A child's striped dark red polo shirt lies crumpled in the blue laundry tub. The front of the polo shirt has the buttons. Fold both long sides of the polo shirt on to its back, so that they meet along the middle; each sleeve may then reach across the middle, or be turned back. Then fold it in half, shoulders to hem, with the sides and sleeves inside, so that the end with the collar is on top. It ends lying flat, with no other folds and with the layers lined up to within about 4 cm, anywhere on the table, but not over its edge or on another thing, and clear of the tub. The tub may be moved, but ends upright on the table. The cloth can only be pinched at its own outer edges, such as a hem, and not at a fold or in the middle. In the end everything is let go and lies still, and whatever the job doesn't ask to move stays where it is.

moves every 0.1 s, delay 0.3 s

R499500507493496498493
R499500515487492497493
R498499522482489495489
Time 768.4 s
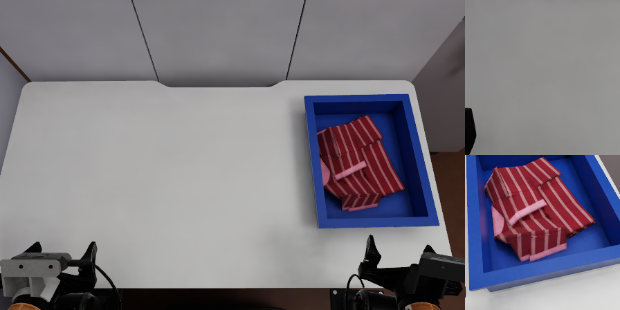C569 R578676273513557581599501483100 L421680273502560580600498499100

R498499526482488495492
R498501528483487494488
R497504530483487494491
R497508531483486494489
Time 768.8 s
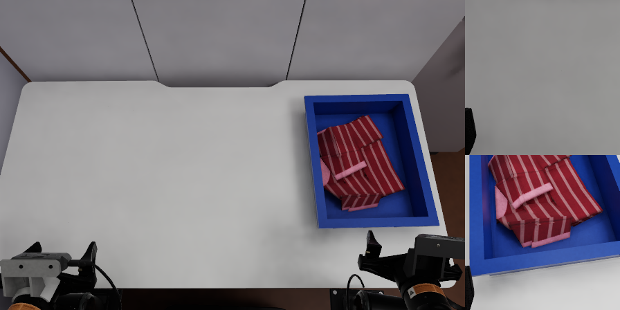C569 R577677278508571570600496493087 L421680273502560580600498499100

R497511532483486494492
R494515532483485495489
R492517532483486496492
R490522532483485496489
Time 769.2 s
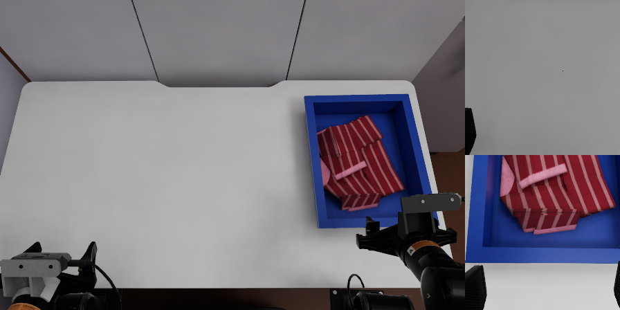C569 R576680288503584553599491510072 L421680273502560580600498499100

R490525531483485496492
R490529529484485496489
R489531527484485496492
R493522519489489497500
